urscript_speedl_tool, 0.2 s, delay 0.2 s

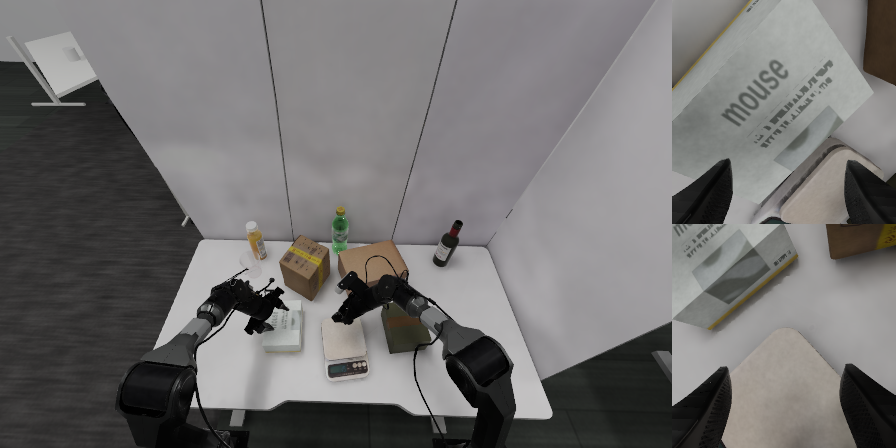R 25 832 382, -60 80 7, 52 31 80, 60. L -168 831 361, 40 91 13, 59 -36 72, 61. Camera 956, 1 75 66, 100 -1 0

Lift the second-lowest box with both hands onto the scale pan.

speedl(in_tool([-0.033, 0.051, -0.069, -0.08, 0.05, 0.64]), a=5) # right
rq_move(98) # right
speedl(in_tool([-0.049, 0.063, 0.033, -0.02, 0.04, 0.66]), a=5) # left
rq_move(99) # left
